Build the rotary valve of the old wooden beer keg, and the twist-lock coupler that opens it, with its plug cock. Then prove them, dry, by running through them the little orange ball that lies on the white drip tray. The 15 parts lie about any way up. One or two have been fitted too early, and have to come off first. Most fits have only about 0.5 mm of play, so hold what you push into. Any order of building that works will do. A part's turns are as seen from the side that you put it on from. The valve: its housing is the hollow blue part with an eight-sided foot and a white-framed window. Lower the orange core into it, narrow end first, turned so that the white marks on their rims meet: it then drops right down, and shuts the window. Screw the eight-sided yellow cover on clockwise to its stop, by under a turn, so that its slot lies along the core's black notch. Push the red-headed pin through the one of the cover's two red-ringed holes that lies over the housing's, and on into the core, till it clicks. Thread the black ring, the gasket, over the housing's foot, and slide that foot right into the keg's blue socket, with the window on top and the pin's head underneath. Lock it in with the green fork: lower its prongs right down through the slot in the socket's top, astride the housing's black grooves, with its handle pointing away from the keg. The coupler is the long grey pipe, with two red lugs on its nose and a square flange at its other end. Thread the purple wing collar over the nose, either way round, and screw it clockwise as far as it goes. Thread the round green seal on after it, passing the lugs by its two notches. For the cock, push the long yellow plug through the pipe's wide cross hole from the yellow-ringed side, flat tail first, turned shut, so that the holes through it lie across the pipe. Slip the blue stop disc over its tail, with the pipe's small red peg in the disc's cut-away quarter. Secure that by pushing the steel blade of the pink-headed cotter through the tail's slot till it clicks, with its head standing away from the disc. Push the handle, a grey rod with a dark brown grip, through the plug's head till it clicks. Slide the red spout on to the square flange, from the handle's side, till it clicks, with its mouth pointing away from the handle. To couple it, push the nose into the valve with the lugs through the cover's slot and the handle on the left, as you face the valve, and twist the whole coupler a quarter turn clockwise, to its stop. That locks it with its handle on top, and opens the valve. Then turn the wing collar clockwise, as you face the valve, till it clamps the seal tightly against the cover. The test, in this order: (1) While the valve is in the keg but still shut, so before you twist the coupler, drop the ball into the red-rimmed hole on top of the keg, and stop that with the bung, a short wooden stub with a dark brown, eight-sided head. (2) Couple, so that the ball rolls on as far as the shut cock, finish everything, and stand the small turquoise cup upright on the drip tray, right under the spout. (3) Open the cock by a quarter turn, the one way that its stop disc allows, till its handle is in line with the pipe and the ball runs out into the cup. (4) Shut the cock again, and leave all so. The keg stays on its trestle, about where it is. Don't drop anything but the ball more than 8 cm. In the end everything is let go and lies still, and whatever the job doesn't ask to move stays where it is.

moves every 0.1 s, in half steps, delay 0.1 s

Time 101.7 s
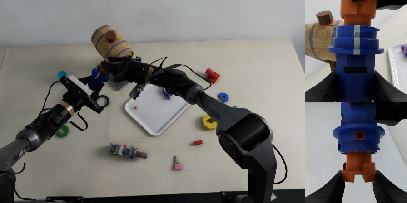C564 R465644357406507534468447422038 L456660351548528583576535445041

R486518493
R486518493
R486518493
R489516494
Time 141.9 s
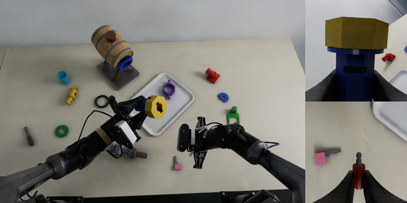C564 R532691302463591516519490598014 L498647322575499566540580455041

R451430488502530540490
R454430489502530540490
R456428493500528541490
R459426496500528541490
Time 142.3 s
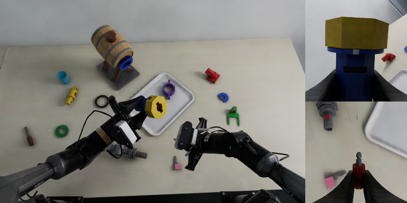C564 R525682301449582526536493593014 L498647322575499566540580455041

R460426498499528542490
R461424500499528542490
R460426502496528541490
R459426507494526542490
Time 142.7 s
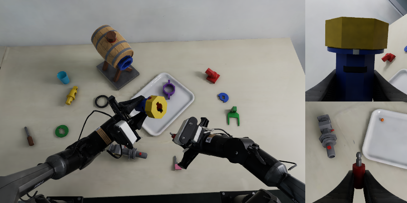C564 R520673303439571535552502585014 L498647322575499566540580455041

R458428514492522536490
R454426520494516531490
R456424523497510523490
R460430524497504514490
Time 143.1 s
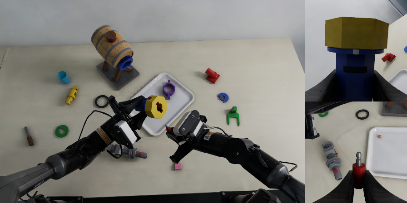C564 R515665305434563541560513579014 L498647322575499566540580455041

R472450512499500507490
R484470498
R491484489499494503490
R490486487497494503490
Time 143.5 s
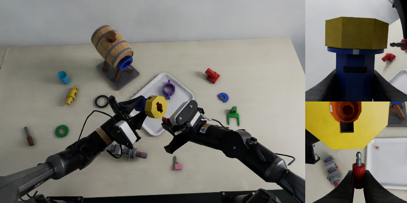C564 R511658310433560544564516576014 L498647322575499566540580455041

R489486485499494503490
R489486485497494503490
R492486491
R495488493
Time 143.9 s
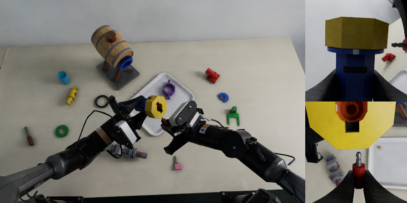C564 R510658309432560542562516577014 L498647322575499566540580455041

R497490497
R499494498
R499494498
R499496498
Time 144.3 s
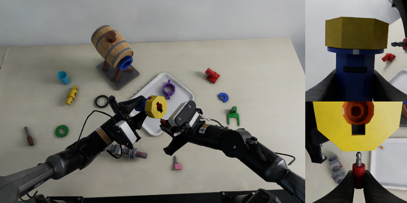C564 R510657308431560541561517577014 L498647322575499566540580455041

hold
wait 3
R497496503501500502490
R494494507502500504490
R493490509
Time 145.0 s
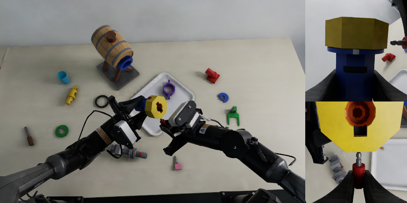C564 R510657308431559541561518577014 L498647322575499566540580455041

R494490511
R496494511
R496498511
R498500510
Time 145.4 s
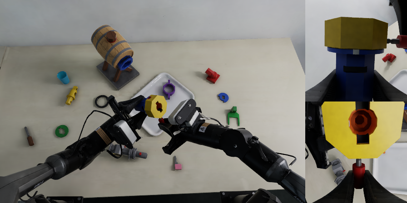C564 R508654308429557541560519578014 L498646322575499566541580456041

R499502509
R499502509 L502504499
R499502509
R500502511
R499502509
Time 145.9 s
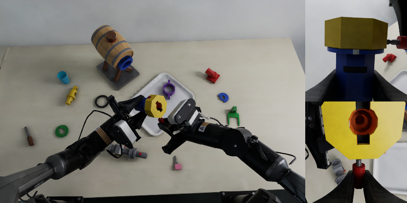C564 R508654308429558541560519578014 L498646322575499567541580456041

R501500508
R501500508
R502500506
R502498504
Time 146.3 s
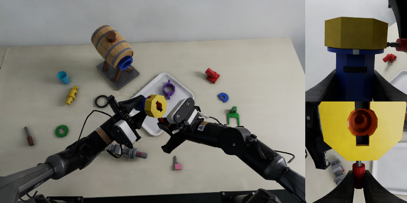C564 R508655309430558541560518578014 L498646322575499567541580456041

R502498504
hold
hold
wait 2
R501504497
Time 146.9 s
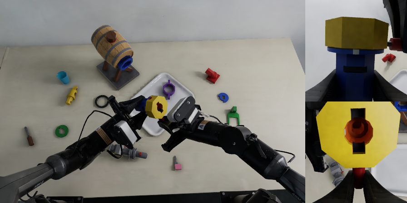C564 R508654310430557542561518578014 L498646322575499566540580456041

R501504497
R498500501
R495492504
R493490505
R492488506
R494490507
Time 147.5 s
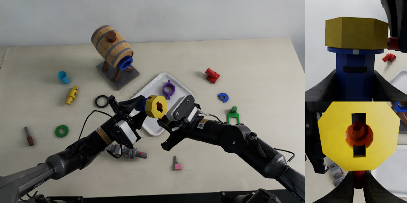C564 R508653310430558541561518578014 L498646322575499566540580456041

R492488508
R493488505
R496494502
R498496501
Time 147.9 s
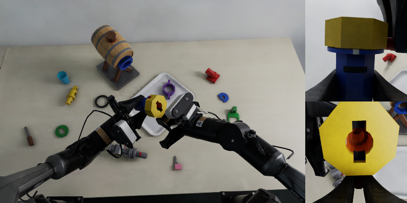C564 R507652311430558541561518578014 L498646322575499567541580456041

R498496501
hold
R498496501
hold
hold
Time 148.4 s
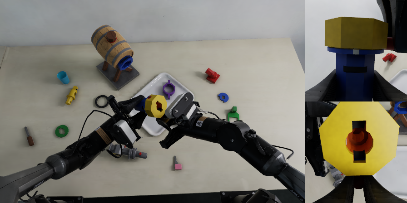C564 R507652311430558541561518578014 L498646322575499567541580456041

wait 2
R499502498
R501504497
R501504497500500500515
R501504497500500500515
R501504497500500500511
R502504495 L495498504
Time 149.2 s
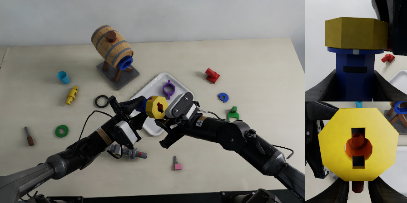C564 R507652311430558541561518577027 L499647322575499566540580455041

R500504496 L495498504
R500506496 L495498504
R502506495 L497498503
R513496490 L497498503
R523484488498500496500
R541468480502500495540
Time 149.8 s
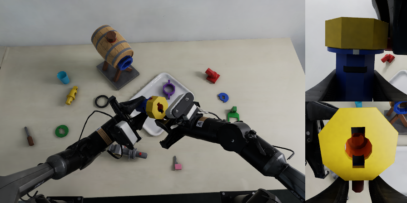C564 R507652311430558542561518577027 L499647322575499566540580455041

R558458473503498492540
R549480488513494484540
R537506504521490473521
R521516508518492477508 L508514503499502509490
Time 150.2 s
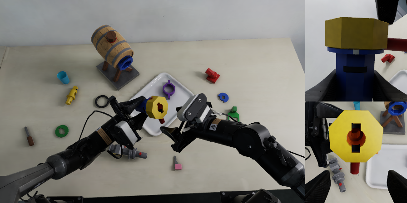C564 R514646308431558543561514578074 L499647322575499566540580455041

R514512507511496484500 L518530507498506516490
R505506502504498494500 L531552511498510527490
R503504501 L538566512498512536490
L537572510500514539490
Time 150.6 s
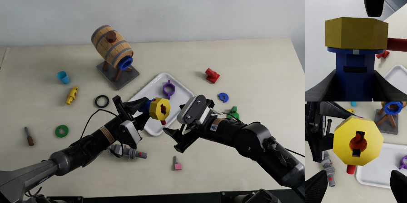C564 R517648309435561545559503580082 L501652323577507564531583453041

L536574508500514539490
R507516506508496488500 L534574507500516539490
R509528511514494481500 L527568508501514537490
R509528511514492481500 L521550504501512528490
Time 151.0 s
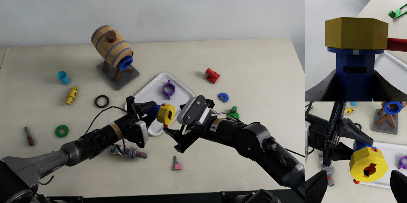C564 R517649310436562546559500581082 L506665325577525558509586450041

R509534511513492479500 L515526500502508514490
R507536512512490477500 L510508498501504506490
R507534512511492480500 L509500496
R507532510509492481500 L507498497
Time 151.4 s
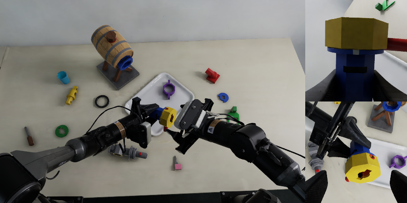C564 R519653311441565548554487583082 L507670326577532555500587450041

R506528508508492483500 L507496497
R506526508509492485500 L506496499
R505520507506494489500 L506496499
R505520507508494488500 L504498498
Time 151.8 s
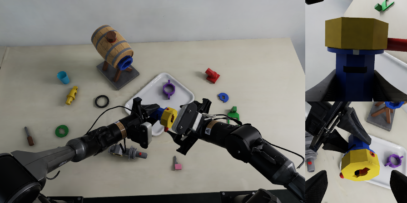C564 R519657312444567549549479585082 L508670325577532555499587450041

R505520507507492486500
R505522507509492485500
R502518506506494489500
R502512504504498494500
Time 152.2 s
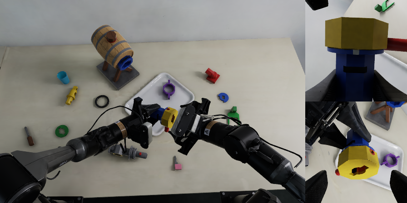C564 R520659313446568550545473585082 L508670325577532555499587450041

R502508504
R501506502
R501506502
R501506502
